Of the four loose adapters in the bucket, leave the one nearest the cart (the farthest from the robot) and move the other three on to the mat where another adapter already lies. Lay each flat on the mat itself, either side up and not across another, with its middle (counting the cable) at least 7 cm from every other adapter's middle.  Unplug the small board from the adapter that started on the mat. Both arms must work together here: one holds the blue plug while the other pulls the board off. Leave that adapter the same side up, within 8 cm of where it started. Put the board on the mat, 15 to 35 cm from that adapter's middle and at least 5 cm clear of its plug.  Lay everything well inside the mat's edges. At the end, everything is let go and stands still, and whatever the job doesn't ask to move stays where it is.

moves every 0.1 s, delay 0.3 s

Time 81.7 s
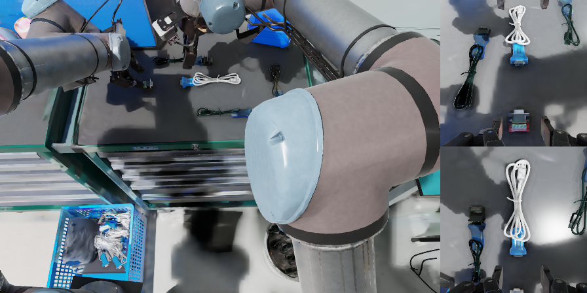C564 R468663394474597498506499400050 L433680392547588503507500400050

L500486501
L500487501
L500487501
L500488501
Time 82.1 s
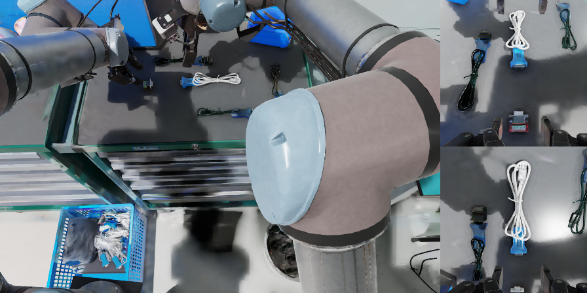C564 R468662394474597498506500400050 L433677392547588503507500400050

L500489501
L500490501
L500491501
L500491501
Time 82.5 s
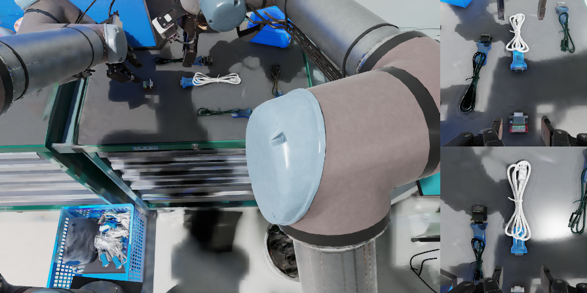C564 R468662394474597498506500400050 L433675392547588503507500400050

L500492501
L500492501
L500492501
L500492501
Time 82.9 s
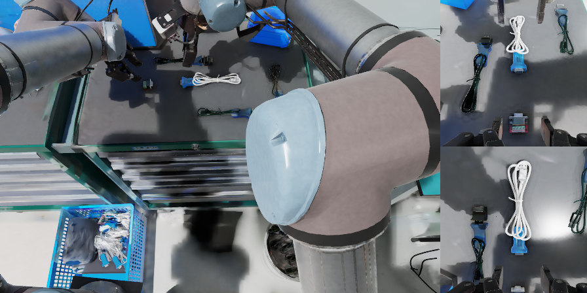C564 R468662394474597498506500400050 L433673392547588503507500400050

L500493501
L500493501
L500493500
L500493500
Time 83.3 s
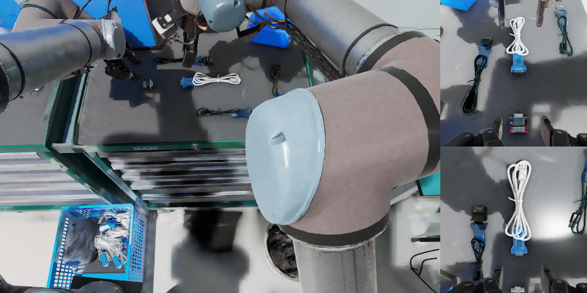C564 R468663394474597498506500400050 L433672392547588503507500400050

L500492500
L500492501
L500493501
L500494501
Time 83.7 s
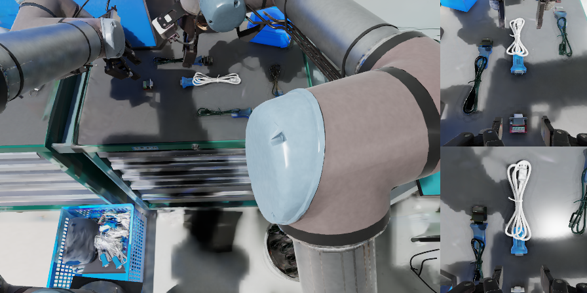C564 R468663394474597498506500400050 L433671392547588503507500400050

L500495501
L500496501
L500497501
L500498501
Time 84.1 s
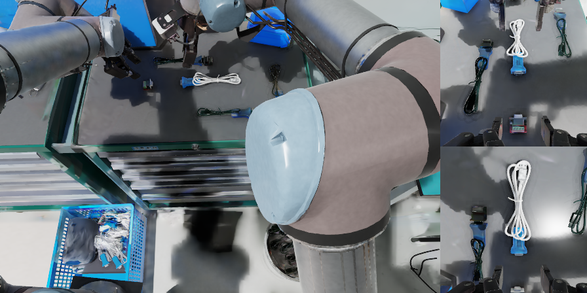C564 R468663394474597498506500400050 L433670392547588503507500400050

hold
hold
hold
hold
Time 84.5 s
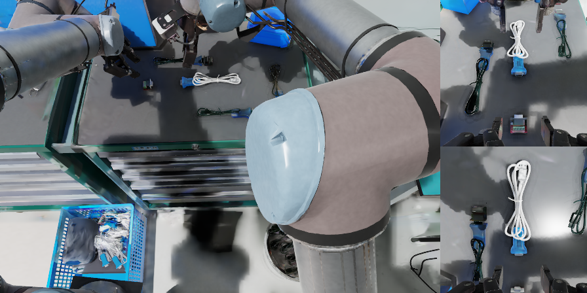C564 R468663394474597498506500400050 L433669392547588503507500400050

hold
hold
hold
hold
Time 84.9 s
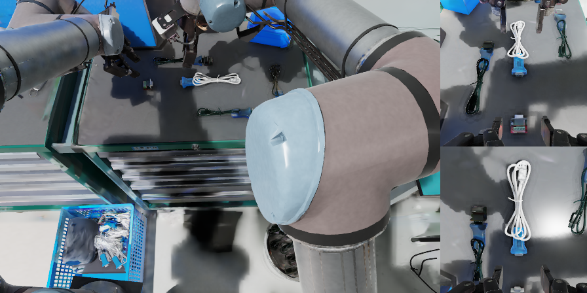C564 R468663394474597498506500400050 L433669392547588503507500400050

hold
hold
hold
hold
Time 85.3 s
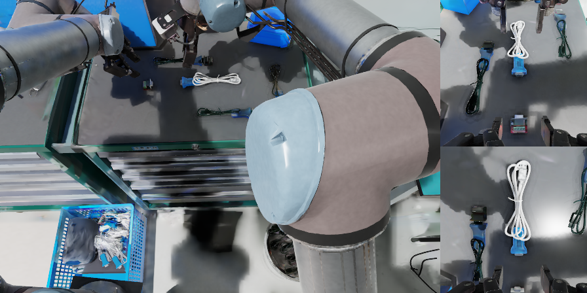C564 R468663394474597498506500400050 L433669392547588503507500400050

hold
hold
hold
hold
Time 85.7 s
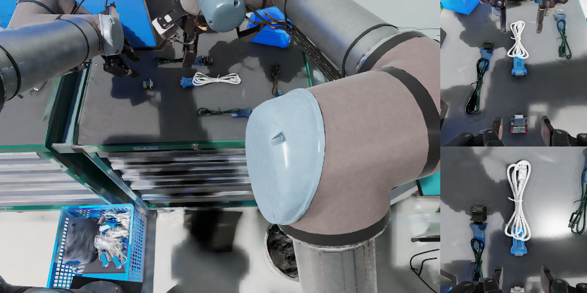C564 R468663394474597498506500400050 L433669392547588504507500400050

done
